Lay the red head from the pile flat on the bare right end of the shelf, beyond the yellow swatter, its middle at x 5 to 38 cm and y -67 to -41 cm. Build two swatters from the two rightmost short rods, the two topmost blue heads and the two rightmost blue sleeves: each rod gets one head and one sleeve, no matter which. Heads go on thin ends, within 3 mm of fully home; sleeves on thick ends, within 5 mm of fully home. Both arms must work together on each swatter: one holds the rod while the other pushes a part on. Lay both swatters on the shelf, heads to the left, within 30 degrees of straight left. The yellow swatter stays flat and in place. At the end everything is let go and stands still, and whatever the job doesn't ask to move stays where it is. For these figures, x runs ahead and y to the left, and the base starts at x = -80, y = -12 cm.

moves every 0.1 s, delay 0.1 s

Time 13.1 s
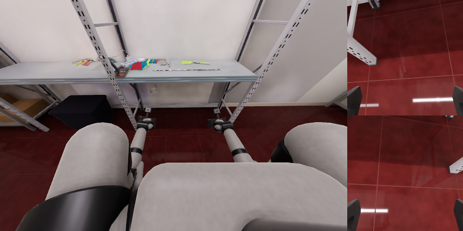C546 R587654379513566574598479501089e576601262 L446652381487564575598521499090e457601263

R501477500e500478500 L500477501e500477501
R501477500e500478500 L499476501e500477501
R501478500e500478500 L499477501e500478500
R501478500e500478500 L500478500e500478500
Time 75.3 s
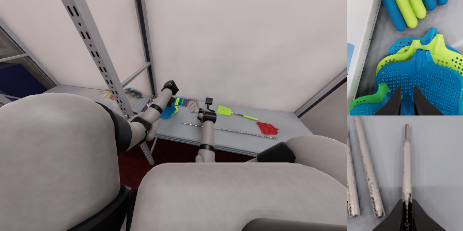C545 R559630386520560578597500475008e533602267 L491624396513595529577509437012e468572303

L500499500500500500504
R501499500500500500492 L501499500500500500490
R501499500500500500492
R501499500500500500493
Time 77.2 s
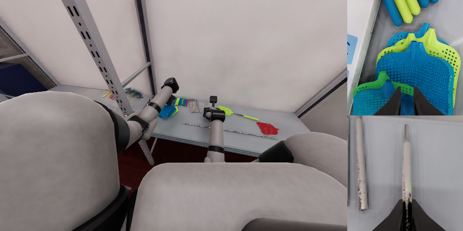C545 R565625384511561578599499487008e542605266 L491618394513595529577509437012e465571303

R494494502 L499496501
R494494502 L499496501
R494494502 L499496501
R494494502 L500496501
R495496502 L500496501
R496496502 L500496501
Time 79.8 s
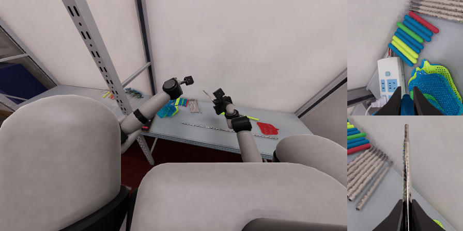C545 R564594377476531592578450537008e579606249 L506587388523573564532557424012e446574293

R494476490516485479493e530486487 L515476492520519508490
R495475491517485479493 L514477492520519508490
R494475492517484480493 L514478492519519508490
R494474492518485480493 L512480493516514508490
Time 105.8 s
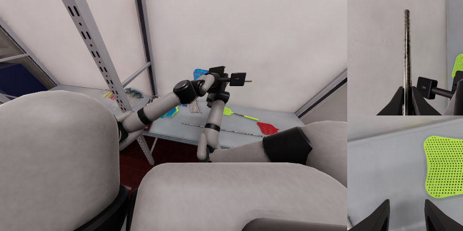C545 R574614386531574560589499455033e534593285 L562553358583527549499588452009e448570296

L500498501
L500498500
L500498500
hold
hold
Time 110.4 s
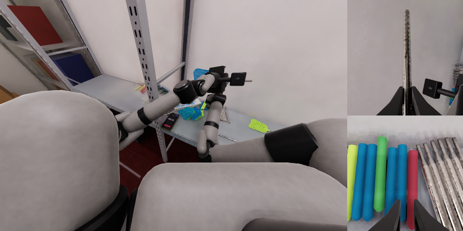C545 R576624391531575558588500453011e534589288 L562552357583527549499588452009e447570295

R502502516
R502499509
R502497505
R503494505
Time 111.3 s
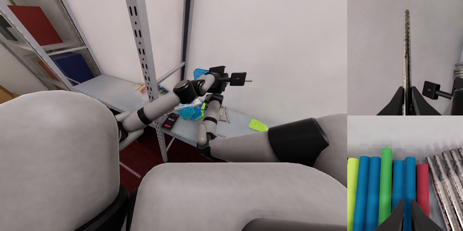C545 R576627396531575559588500453007e533585292 L562552357583527549499588452009e447570295

R501496501
R501498500
R501498500
R501499500
R501499500
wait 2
R501501499500501500500
R502503499
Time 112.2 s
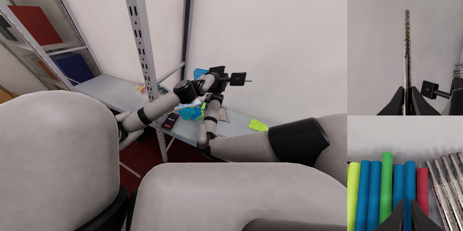C545 R577626396532574559588500452007e533584292 L562552357583527549499588452009e447570295

R501506499
R500507499
R500506499
R500506498
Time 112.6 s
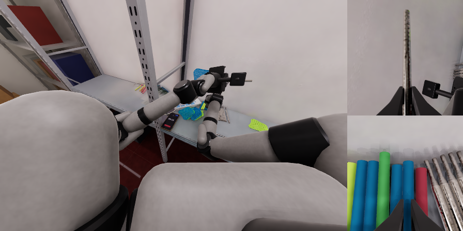C545 R577627397532574559588500452007e534584292 L562552357583527549499588452009e447570295

R499506498
R499506498
R500505498
R500505497
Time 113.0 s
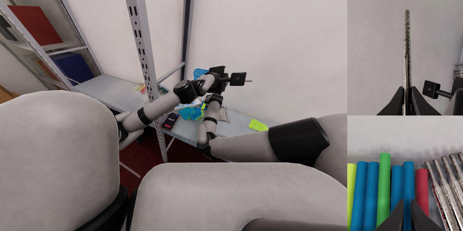C545 R577628397532573560588500452007e534584292 L562552357583527549499588452009e447570295

R500505497
R500505497
R500505497
R500505497
R500504497
R500504497
R500504497
R500503498
R500503498
R500503498
R500503498
R500503498
R500503498
R500503498
R500503498
R500503497
R500503497
R499503495
R497503492
R493503489
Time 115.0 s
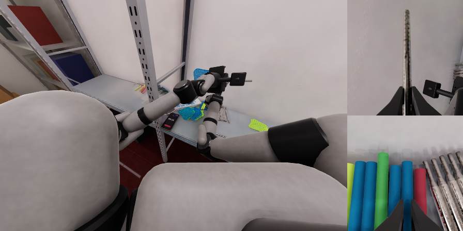C545 R578628396533572561588500452007e533586291 L562552357583527549499588452009e447570295

R490503486
R488503483
R488503482
R488503483
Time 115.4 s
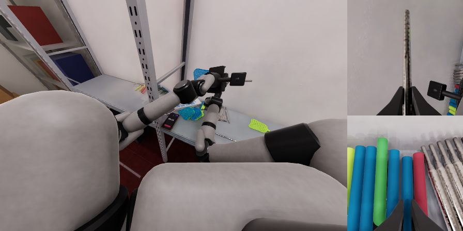C545 R575628392533572561588500452007e531589287 L562552357583527549499588452009e447570295

R488503482
R488504483
R489504484
R492502487
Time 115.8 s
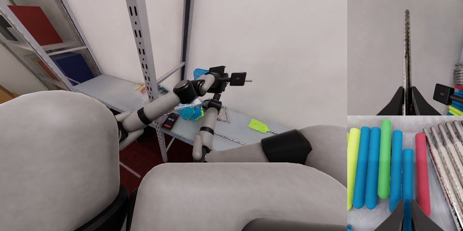C545 R572628387532572561588501452007e528592282 L562552357583527549499588452009e447570295

R494502489
R496499492
R497495494
R497491496
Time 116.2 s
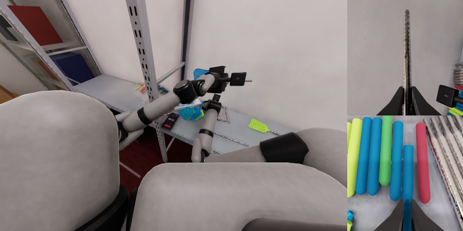C545 R570628384532573561588501453007e527594279 L562552357583527549499588452009e447570295

R498487498
R499486500500501500512
R499486501501500500512
R499486503501500500513
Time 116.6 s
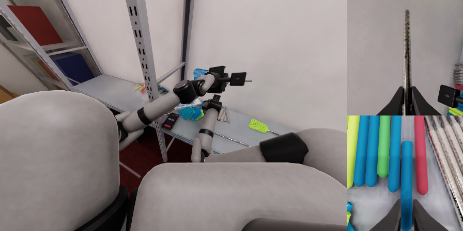C545 R570628382531575558588501452014e527594279 L562552357583527549499588452009e447570295

R499486505502500499507
R499486505
R499486505
R499486506
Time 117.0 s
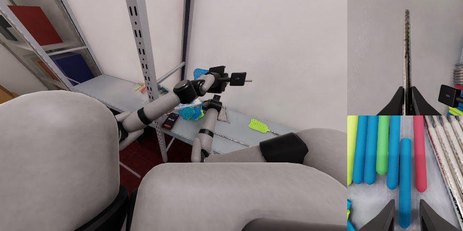C545 R570628381531575558588500452023e527594279 L562552357583527549499588452009e447570295

R499486505
R500489504
R500491504
R500494502
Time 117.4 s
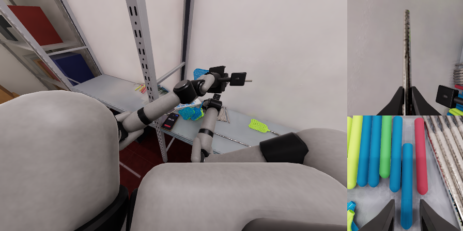C545 R570626382531574559588500453023e527593279 L562552357583527549499588452009e447570295

R500496501
R500498500
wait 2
R500501501
R501503502
R502506502500501501500
R503509503500502501500
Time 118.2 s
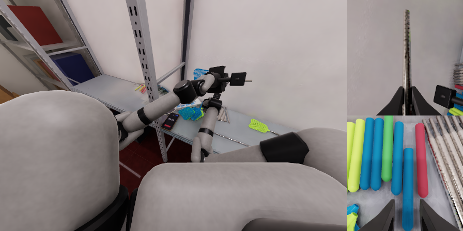C545 R570625383532574559588501452023e527593280 L562552357583527549499588452009e447570295

R501511501
R500510501
R500509500
R501510499
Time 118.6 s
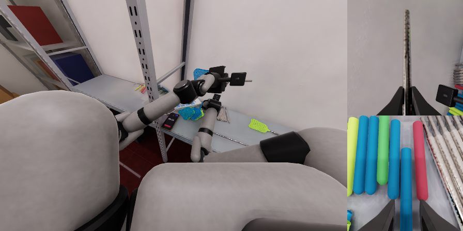C545 R571628384533574559587500451023e527592280 L562552357583527549499588452009e447570295

R500506499
R500506499
R499504499500500500477
R499504499500500500477
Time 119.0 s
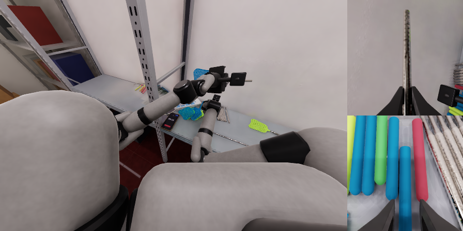C545 R571629384534574559587500451017e527593280 L562552357583527549499588452009e447570295

R500504499500500501490
R500505498499500501490
R499504499500500501490
R499504499
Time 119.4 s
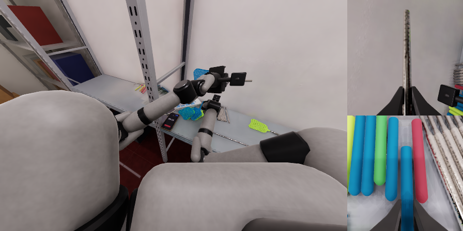C545 R571629384534573559587500451011e527593280 L562552357583527549499588452009e447570295

R499504498
R500503498
R500503498
R500503498
R500503498
R500502499
R500502499
R500502498
R500502498
R500502499
R500502499
R499500498
R499498498
R500491497
R500485496
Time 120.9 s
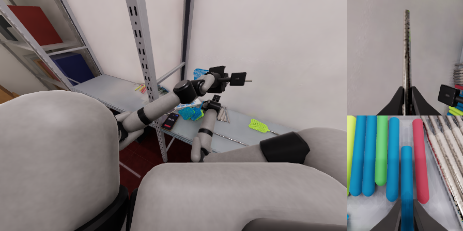C545 R571629384533573559587501450011e527593280 L562552357583527549499588452009e447570295

R500476493499499500490
R502465493500498499490
R508459493502492496490
R512462492501487495490
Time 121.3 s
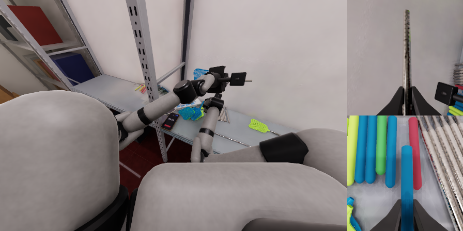C545 R570623380530576558588501453011e529594279 L562552357583527549499588452009e447570295

R520467492501482493490
R523468495501477491490
R525470495501473490490
R524472495501472490490
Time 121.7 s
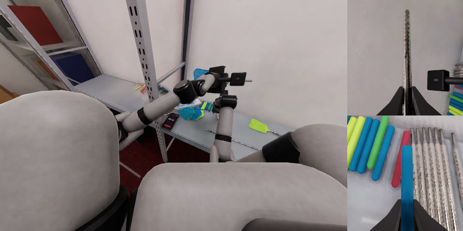C545 R578614375519575564597494478011e551601274 L562552357583527549499588452009e447570295

R523474495501475491490
R522477494500479492490
R513481498501484494490
R508483501502489495490
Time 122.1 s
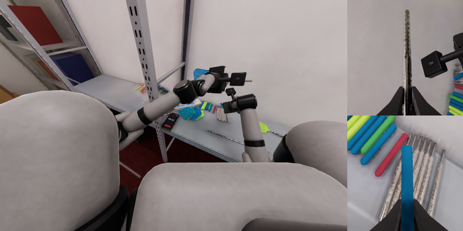C545 R587609372504575566598486510011e580599268 L562552357583527549499588452009e447570295

R500488502501494498490
R498490502501497499490
R496491503
R496490503
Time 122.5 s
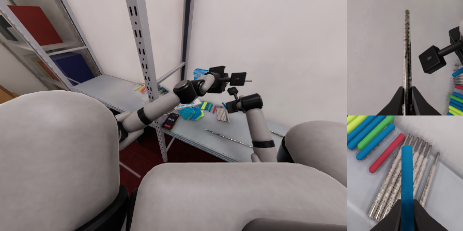C545 R588607371502575566597483516011e587597266 L562552357583527549499588452009e447570295

R496490503
R496490504
R497493503
R499496501
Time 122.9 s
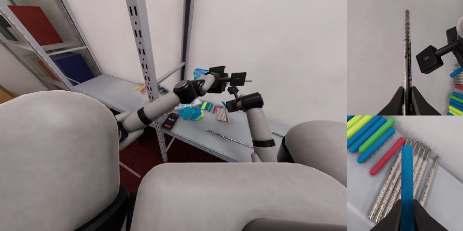C545 R588606372502574567597483517011e587596266 L562552357583527549499588452009e447570295

R499498500
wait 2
B499497494
B498494489
B496492484
B495490483
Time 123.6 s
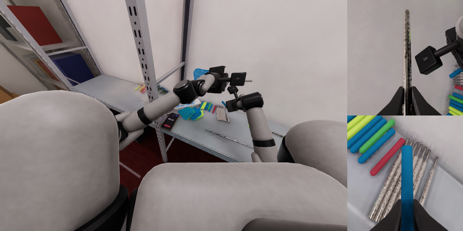C545 R589605372501574567597483517011e587596266 L563553356583527548499588452009e448570295

B494489482
B494489482
B493489482
B493489482
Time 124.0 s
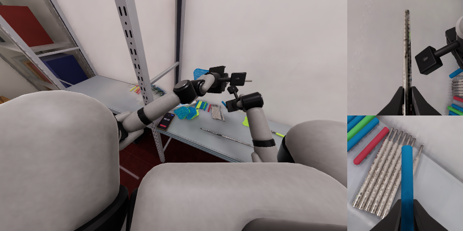C546 R589605373501574567597483517011e588596267 L563552358583527548499588452009e448569297

B493489482
B493489482
B493489482
B492489482
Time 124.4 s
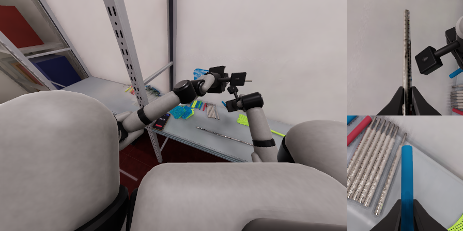C546 R589606372501574567597483517011e589597267 L564553357583527549499588452009e449570295

B492489482
B492489482
B493489482
B493489482
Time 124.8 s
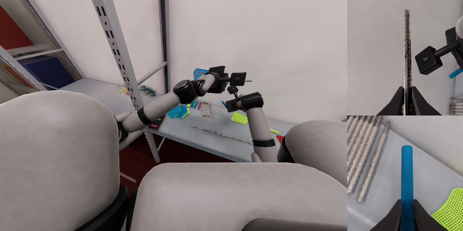C546 R586606373501574567597483517011e585597268 L561554358583527548499588452009e445571297

B493489482
B492489482
B492489482
B492489482
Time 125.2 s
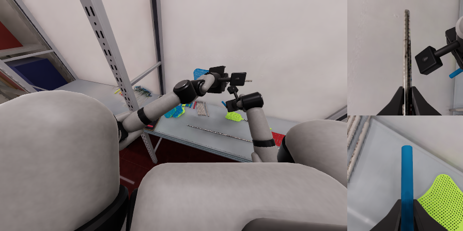C546 R590605372502574567597483516011e588596266 L564552356583527548499588452009e449569296

B493489482
B493489482
B493489482
B492489482
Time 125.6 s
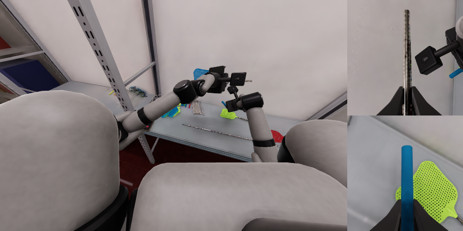C546 R590606372501574567597483517011e589597267 L564553357583527548499588452009e449570296

B492489482
B492489482
B493489482
B495492488
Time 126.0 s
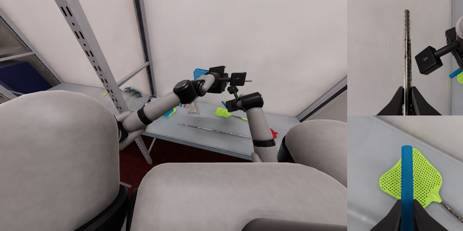C546 R589607373501574567597483517011e588598267 L563554357583527548499588452009e448571296

B497495493
hold
hold
hold
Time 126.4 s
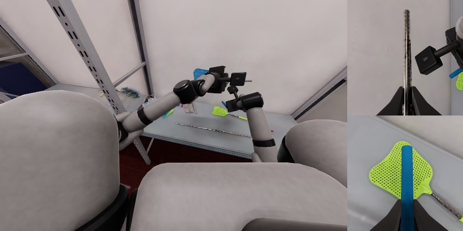C546 R586611373501574567597483517011e585602267 L560558357583527549499588452009e445575295

hold
L495499503500502500493
L489499507
L475501516499504501493
L468505519497507502493
R498496500502498498490 L456508528497507502493
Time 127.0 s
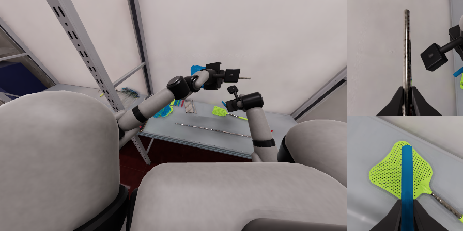C546 R586611373501574567597483517011e586602267 L555556360586526544497588453009e442574294

R496493500503496497490 L454510528496509502493
R491487500506490493490 L452508530496508502493
R487486498507485491490 L453507529496509502493
R483481497510480488490 L454505527497510502493
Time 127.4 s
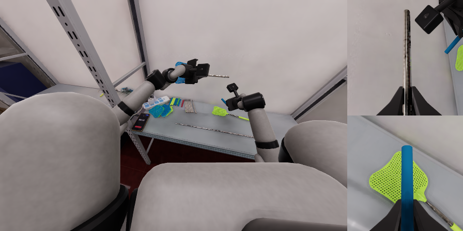C546 R584606373499568573593474525011e589601264 L536558372590530531489586450009e436572292

R482478497511478486490 L453503529498509502493
R483477496511478486490 L456499528498509501493
R482477497511477486490 L460499526498509501493
R483476497512478485490 L469508521499508501493
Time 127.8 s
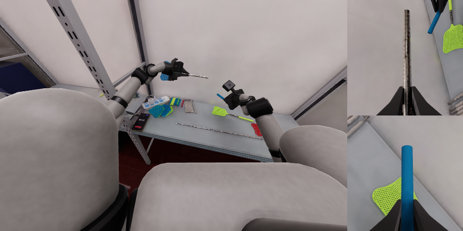C546 R575596373485556581575453546011e599595257 L516562384592534517479583448009e437567296

R486475497513479483490 L478515516499506500493
R485476497513478484490 L494521506500503499493
R483479497512478485490 L504524499501500498493
R482482496510479485490 L510516494502497498493
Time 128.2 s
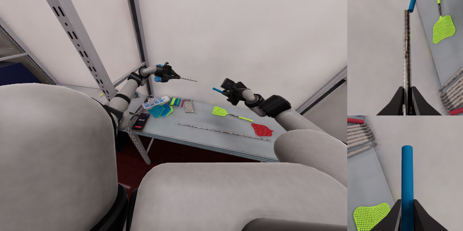C546 R567583372468543584546429554011e615577252 L507569389593535512476582448009e444565301

R484479498511480486490 L511512492501496498493
R486483500509483489490 L507509493501496499493
R486487501507487491490 L504507495500496499493
R487490502504493494490e506479509 L503505496
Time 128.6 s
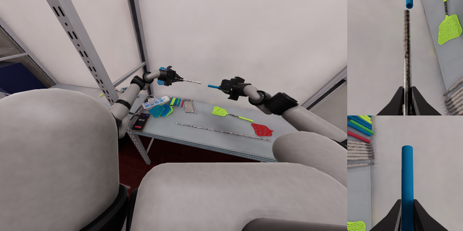C546 R560575372453538580519416551011e618571252 L512572387593531517481585451009e441570298

R488493503502497497490e505480510 L502504497500499500493
R492496503 L499503500
R496496503 L499503500
R500497503 L499502500
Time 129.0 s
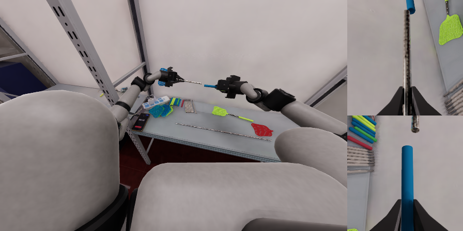C546 R555574372450539577512415551011e619566255 L512572386593531519482585451009e440572296

R502497503
R503497502 L499502500
R502498502
R502498502
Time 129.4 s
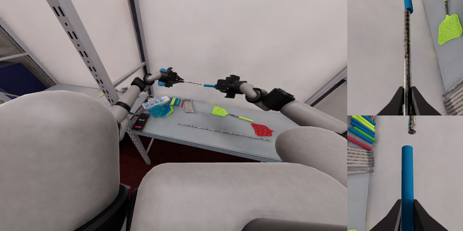C546 R555574372450539577512415551011e619565255 L512573386593531519482585451009e440572296

R502498502
R501498501
hold
hold
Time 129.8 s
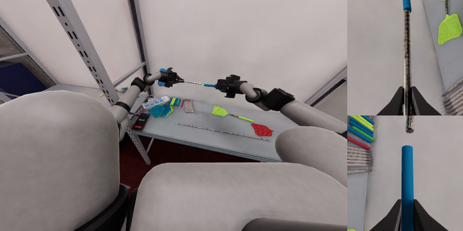C546 R555574372451538578512414550011e619565255 L512573386593531519482585450009e440572296

hold
L501499500500499500493
L501500499
L503501498501497500493
L503502498501495501493
L503502497501496501493
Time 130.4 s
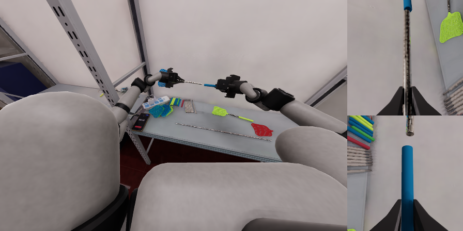C546 R555574373451538578512414550011e619565255 L513573386592531522484585450009e439573295

L502502499501496501493
L501500499
L501499498
hold
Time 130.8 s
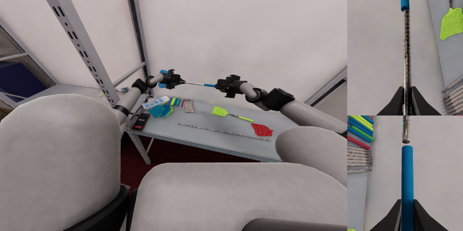C546 R555574373451538578512414550011e619565255 L514574385591532526484586451009e437575293

hold
L501498500
L501498500
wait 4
L502499500
L503499499500499500493
L503498499
L502499498
